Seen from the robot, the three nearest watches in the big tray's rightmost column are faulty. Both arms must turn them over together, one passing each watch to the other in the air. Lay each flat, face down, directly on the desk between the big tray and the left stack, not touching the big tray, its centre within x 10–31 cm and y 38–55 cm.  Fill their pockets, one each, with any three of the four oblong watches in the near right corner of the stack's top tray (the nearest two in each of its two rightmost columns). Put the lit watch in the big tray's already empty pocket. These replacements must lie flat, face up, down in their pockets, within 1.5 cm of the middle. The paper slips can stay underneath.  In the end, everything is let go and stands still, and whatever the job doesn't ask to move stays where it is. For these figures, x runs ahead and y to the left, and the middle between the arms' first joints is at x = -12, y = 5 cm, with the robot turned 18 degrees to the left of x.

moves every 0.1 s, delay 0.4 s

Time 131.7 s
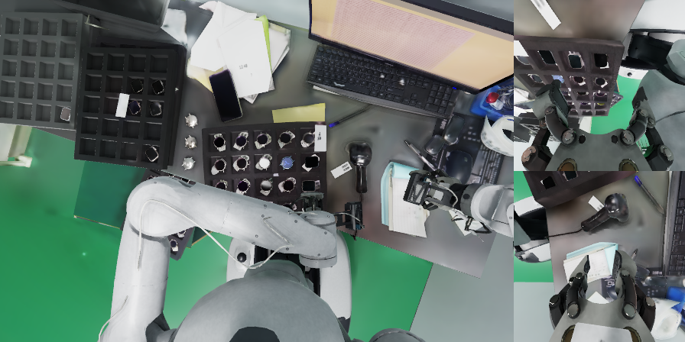C582 R571712246446583518530499595042e616635162 L509717225499600507506507400119e437629240

hold
hold
hold
hold
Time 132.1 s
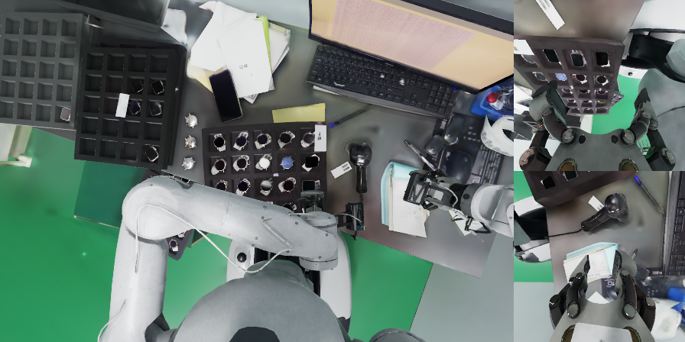C582 R571712246446583518530499595042e616635162 L509717225500600507505507400120e437627240

hold
hold
hold
hold
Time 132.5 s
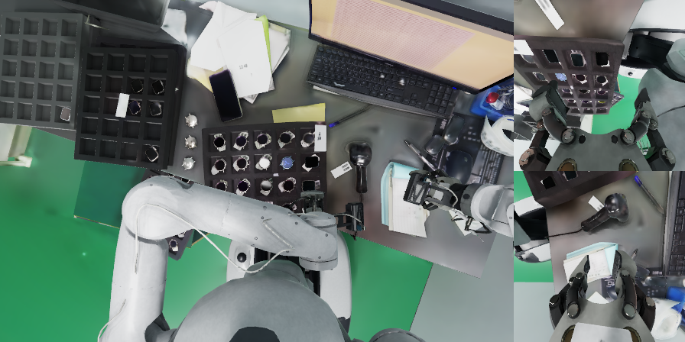C582 R571712246446583518530499595042e616635162 L509717225500600507505507400120e437627240

hold
hold
hold
hold
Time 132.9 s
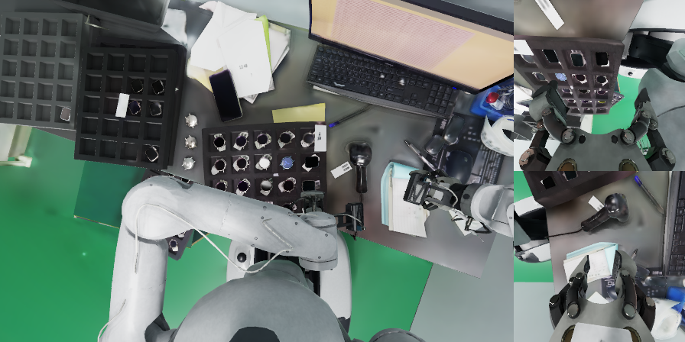C582 R571712246446583518530499595042e616635162 L509717225500600507505507400120e437627240

done
